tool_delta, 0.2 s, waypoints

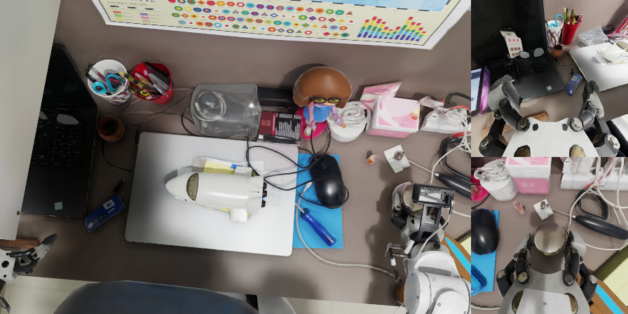R 382 975 145, 11 58 81, 99 0 -13, 69. L -404 879 87, 32 26 91, 94 2 -33, 120. Camera 1029, 0 97 24, 100 0 0

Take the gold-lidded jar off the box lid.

R495500502500500500489
